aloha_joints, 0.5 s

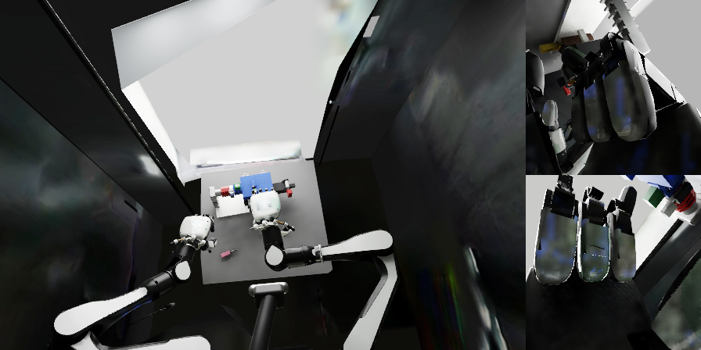R joints -14 -85 42 -99 -82 35, 439 30 164, 30 66 -69, -93 3 -37, 77, tips 44 121 73, 49 20 82, 23 78 2, 36 76 -13, 48 75 -28. L joints 40 -32 26 117 40 -83, 355 195 117, 13 -69 -71, 99 11 7, 18, tips 30 -97 64, 34 -56 69, 9 -85 -1, 27 -83 -16, 40 -82 -29. Camera 74 8 1189, 43 0 -90, -4 -100 -2
[0.698, -0.551, 0.460, 2.049, 0.698, -1.457, 0.18, 0.030, -0.097, 0.064, 0.034, -0.056, 0.069, 0.009, -0.085, -0.001, 0.027, -0.083, -0.016, 0.040, -0.082, -0.029, -0.242, -1.477, 0.741, -1.723, -1.438, 0.609, 0.80, 0.044, 0.121, 0.073, 0.049, 0.020, 0.082, 0.023, 0.078, 0.002, 0.036, 0.076, -0.013, 0.048, 0.075, -0.028]

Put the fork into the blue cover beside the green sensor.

[0.947, -0.706, 0.387, 2.048, 1.047, -1.675, 0.16, 0.030, -0.098, 0.064, 0.034, -0.056, 0.069, 0.009, -0.085, -0.001, 0.027, -0.083, -0.016, 0.040, -0.082, -0.029, -0.242, -1.477, 0.741, -1.723, -1.438, 0.609, 0.86, 0.044, 0.120, 0.073, 0.049, 0.020, 0.082, 0.023, 0.078, 0.002, 0.036, 0.076, -0.013, 0.048, 0.075, -0.028]
